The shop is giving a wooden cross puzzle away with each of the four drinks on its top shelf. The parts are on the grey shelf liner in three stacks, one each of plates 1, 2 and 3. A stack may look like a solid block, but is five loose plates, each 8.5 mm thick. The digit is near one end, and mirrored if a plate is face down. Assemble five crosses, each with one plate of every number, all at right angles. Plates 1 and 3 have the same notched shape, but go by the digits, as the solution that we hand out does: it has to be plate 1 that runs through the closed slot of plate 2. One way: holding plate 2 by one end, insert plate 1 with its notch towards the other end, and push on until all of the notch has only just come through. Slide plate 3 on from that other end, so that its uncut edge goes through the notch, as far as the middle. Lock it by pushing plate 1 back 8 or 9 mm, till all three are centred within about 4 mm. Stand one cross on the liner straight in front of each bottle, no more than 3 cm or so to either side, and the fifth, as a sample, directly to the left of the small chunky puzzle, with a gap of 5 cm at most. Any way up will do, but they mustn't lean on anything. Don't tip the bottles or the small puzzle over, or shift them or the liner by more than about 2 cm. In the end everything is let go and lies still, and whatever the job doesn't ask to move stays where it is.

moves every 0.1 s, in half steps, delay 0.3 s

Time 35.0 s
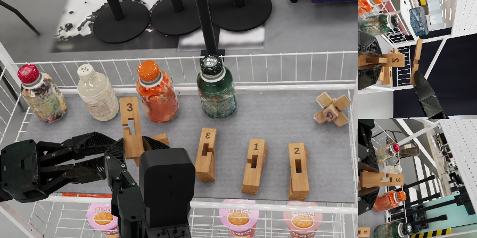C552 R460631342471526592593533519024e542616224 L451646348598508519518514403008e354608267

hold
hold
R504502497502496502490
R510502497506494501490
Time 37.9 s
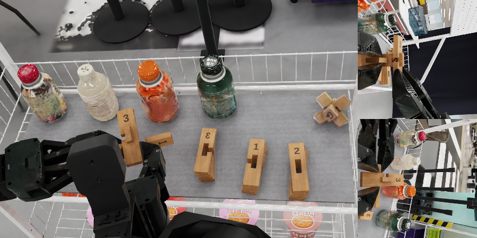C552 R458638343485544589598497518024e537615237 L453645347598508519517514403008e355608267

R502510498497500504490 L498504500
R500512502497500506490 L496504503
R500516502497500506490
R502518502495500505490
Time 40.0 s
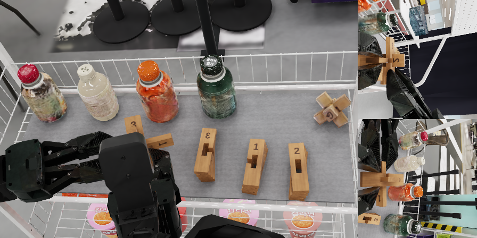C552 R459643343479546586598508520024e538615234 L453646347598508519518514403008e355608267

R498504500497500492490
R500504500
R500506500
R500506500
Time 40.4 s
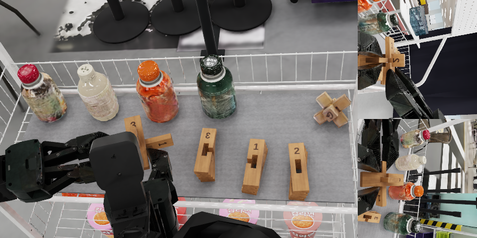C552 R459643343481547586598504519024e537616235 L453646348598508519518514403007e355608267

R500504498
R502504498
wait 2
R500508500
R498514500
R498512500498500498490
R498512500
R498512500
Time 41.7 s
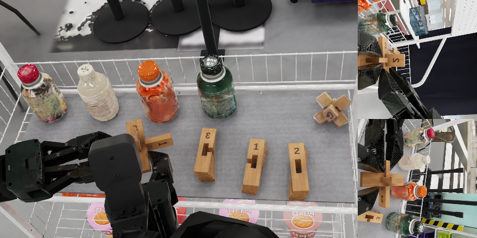C552 R459646344482548586598503519024e536616236 L453646348598508519518514403008e355608267

R510504499502500502490
R516502500
R518502500
R510500501502502500490
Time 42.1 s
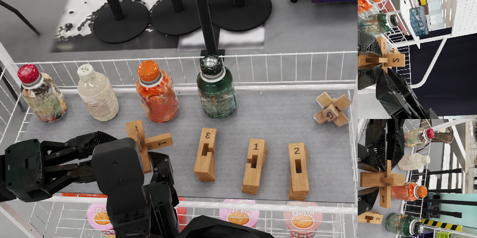C552 R459647344481547586598503519024e537616235 L453646348598508519518514403008e355608267

R502500500
hold
hold
hold
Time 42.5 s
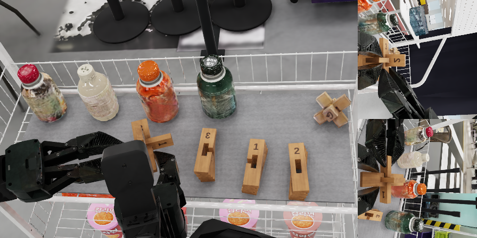C552 R461647344482546587598503519024e538616234 L453646348598508519518514403008e355608267

hold
R500500500502500500518
R500500500502500500518
R500500500500500500516
R498494502502500502508 L501506496
R499492504 L501506496
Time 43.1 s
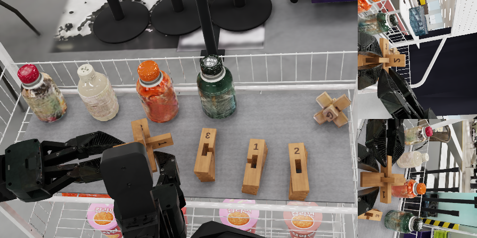C552 R461647344482545587598503519030e538616233 L453645348598508519518514403008e355608267

R498494502 L501506496
L501504496
hold
R501490492500500500493
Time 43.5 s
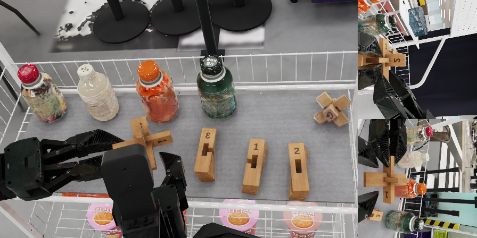C552 R461647344482545588598503519041e538616233 L453645348598508519518514403008e355608267

R504484483500500500493
R505484479500500500494
R505486479
R508488483 L483502508492488497493
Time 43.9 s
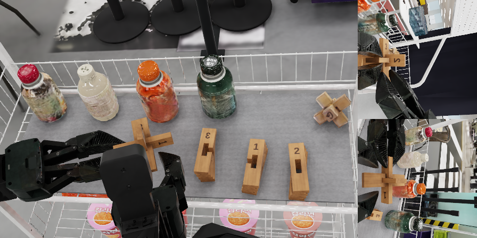C552 R461646343482545588598503519039e538616233 L453645348598508519518514403008e355608267

R510492487498502500500 L466506515481476494493
R517498494494504499500 L457508514475472495493
R520500499494506499500 L461502513475472493493
R530500510494508499500 L463500513477472493493
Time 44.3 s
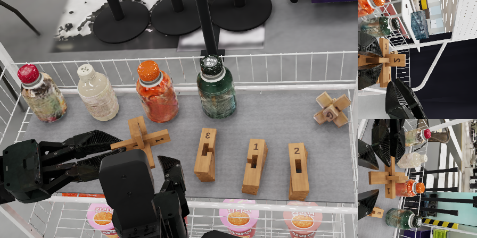C552 R462643340482545588598503518035e541615231 L450646349597508525524509403008e353608265

R530506514492508501500 L463504511477472493493
R537508521492510499500 L461502511477472495493
R539512521490510499500 L461502513477472495493
R537510523490510499500 L462500515477472493493
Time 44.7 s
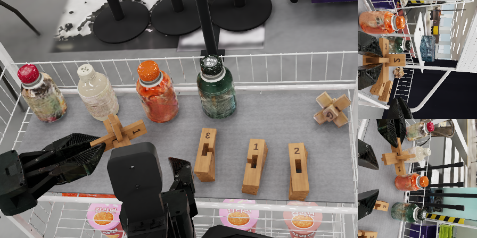C552 R467644340486550586599504514035e541614231 L441648353589510544545491411008e344605259

R539512523492512497500 L463504513477472493493
R537512521492512499500 L461504513477472493493
R537514521490510499500 L461502513477472493493
R539512523490510499500 L462502515477472495493
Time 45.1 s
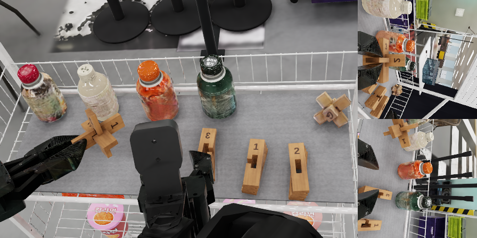C552 R474646343492556583600504507035e541614234 L432649357578516560562474426008e338602254

R539510523490510499500e488502514 L462502515477472495493
R539512521490510499500e486502514 L462502515477472493493e492498483
R539512521490512499500 L462502515477472493493e494500485
R539512521490512497500 L462500515477472493493
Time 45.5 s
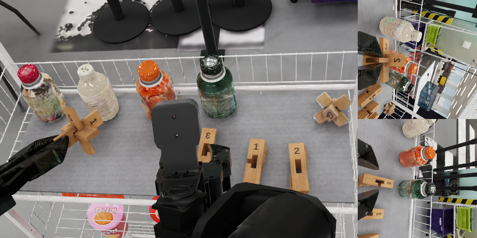C552 R481649347498562579600504499035e540613237 L423651360564525572575460447008e334600251

R537510523490510499500 L462500515479472495493
R537512523490510499500 L460502517479472495493
R539512521490512499500 L462504515477472493493
R537512519490512499500 L460500517477472493493
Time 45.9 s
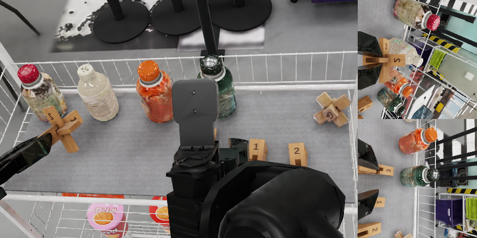C552 R488652351504568574600503492035e538613240 L414653363549537579582450472008e333599249

R539512521490510499500 L462500517479472493493
R535514520492508499500 L462498519479472495493
R531516520494508499500 L464500519479472495493
R522522515494506499500 L472508520485478494493
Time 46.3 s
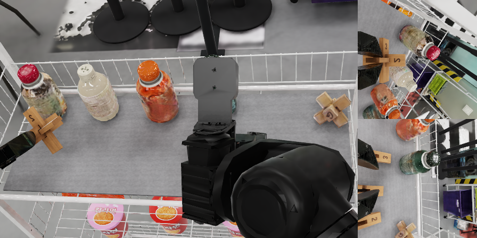C552 R496655355510573568599502484035e536612244 L405655366534549580583444500008e333599249

R518522514494506499500 L480522515489484495493
R511522511 L485532508494490499493
R505518507 L495528505
R501516504 L498524502
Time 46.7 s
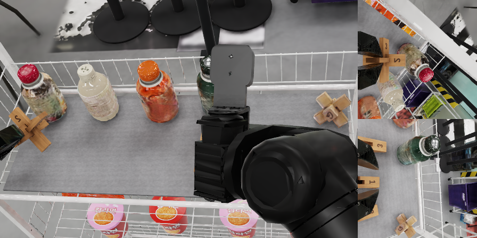C552 R501658358513576564598500479035e535610247 L399657369522559578579443522008e335600251

R501512504 L498520502
R500508502 L498514502
R503510504 L500512502
R501514504 L500510502
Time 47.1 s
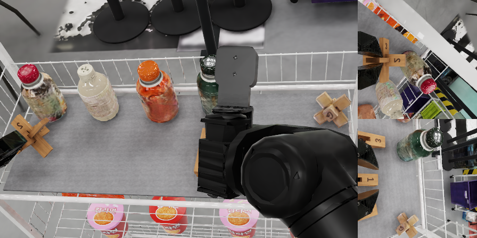C552 R502661359514577563598500478035e534610249 L397663370519561577578443525008e337603251

R501516504 L500512502
R501516504 L498510502
R500512502 L500508502
R500504500 L500504502500500500521e505508495
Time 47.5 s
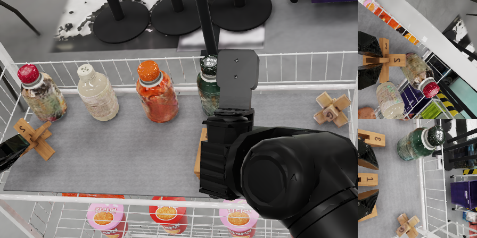C552 R502664360514576563598500478035e534610249 L397665369519561577578443525008e338604251

L500500502500500498521
L496500503500500498517
L498500502500500500507
hold
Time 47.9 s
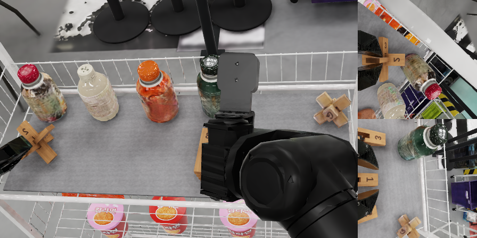C552 R502665360514577563598500478035e534610249 L398666370520561577578443525015e338605251

hold
hold
hold
hold
